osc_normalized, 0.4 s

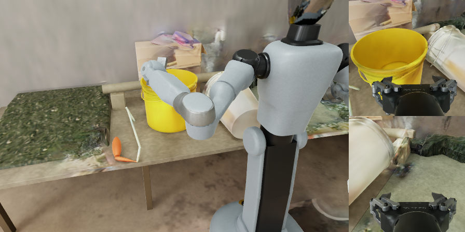R 310 -330 156, 79 26 -56, 31 -95 0, 102. L 312 439 311, 71 -39 -58, -46 -89 3, 102. Camera -786 654 809, 84 -17 -51, -21 -98 -1

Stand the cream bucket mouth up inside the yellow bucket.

[0.082, 0.063, -0.048, 0.042, -0.034, 0.062, -1.00, 0.111, -0.074, 0.024, -0.015, 0.009, -0.124, -1.00]
